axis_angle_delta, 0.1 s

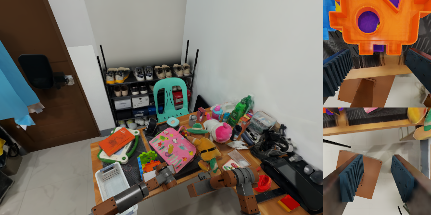R 340 -189 182, 28 8 -96, 27 -96 0, 35. L 437 12 53, 25 8 -97, 30 -95 0, 71. Base. Camera 58 -1 920, 75 -2 -66, -1 -100 1

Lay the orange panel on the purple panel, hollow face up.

right position: 0.0 0.0 0.0; gripper: 3.5
left position: -0.8 0.1 2.6; rotation: 0.69 0.72 -0.01 0.2; gripper: 7.2
base: 0.0 0.0 0.0
